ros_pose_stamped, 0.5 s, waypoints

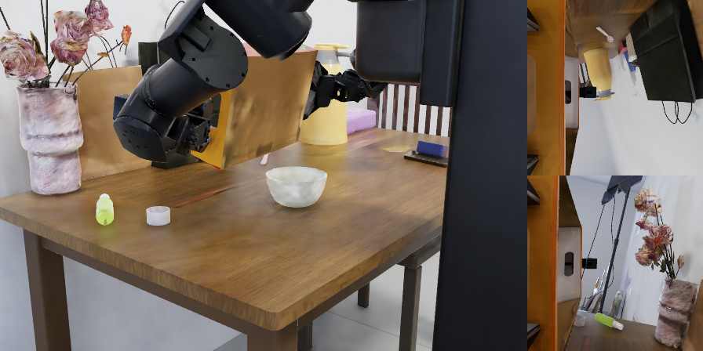R 308 -98 221, 15 99 4, 22 1 -98, 107. L 274 204 217, 37 -93 5, -21 -3 98, 107. Camera -532 1043 395, 61 -75 -26, -78 -63 0
right_pose: {position: {x: 0.3081, y: -0.0981, z: 0.2209}, orientation: {x: -0.691, y: -0.022, z: -0.131, w: 0.711}}
right_gripper: {position: 0.1066}
left_pose: {position: {x: 0.2744, y: 0.2042, z: 0.2169}, orientation: {x: 0.687, y: 0.062, z: 0.210, w: 0.693}}
left_gripper: {position: 0.1066}

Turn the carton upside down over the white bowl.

right_pose: {position: {x: 0.2777, y: -0.1014, z: 0.2164}, orientation: {x: -0.707, y: 0.164, z: -0.094, w: 0.682}}
right_gripper: {position: 0.1063}
left_pose: {position: {x: 0.2429, y: 0.1980, z: 0.2147}, orientation: {x: 0.681, y: 0.246, z: 0.171, w: 0.668}}
